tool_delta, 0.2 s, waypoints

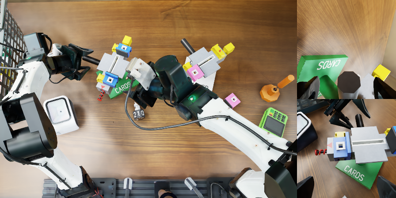R -56 711 280, -73 57 37, 45 0 89, 74. L -227 810 408, 56 66 49, 26 -71 66, 61. Camera 906, -1 95 30, 100 1 0

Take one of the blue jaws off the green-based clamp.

R521495520503503497501 L500500500500500500501
